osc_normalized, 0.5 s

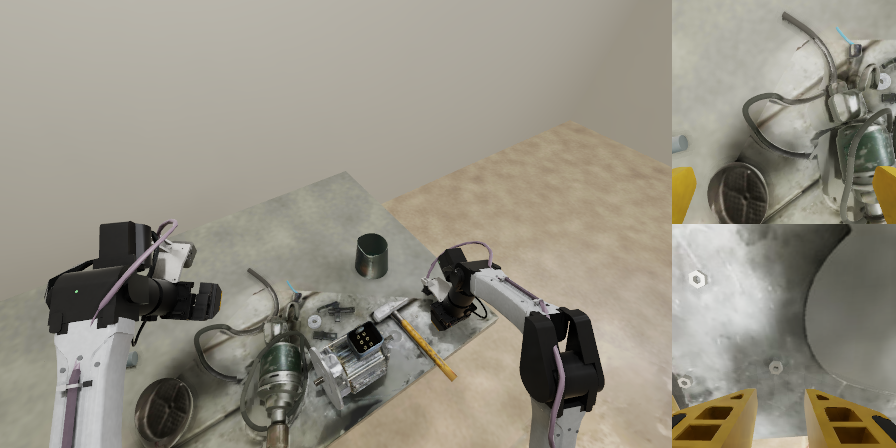R 405 -230 37, 5 1 -100, 50 -86 2, 24. L 279 354 320, 50 -1 -87, -2 -100 0, 94. Camera -42 67 874, 69 1 -72, 4 -100 2

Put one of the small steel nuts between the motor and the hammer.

[0.025, 0.023, -0.055, -0.010, 0.020, 0.011, 0.47, 0.000, 0.000, 0.000, 0.000, 0.000, 0.000, -1.00]
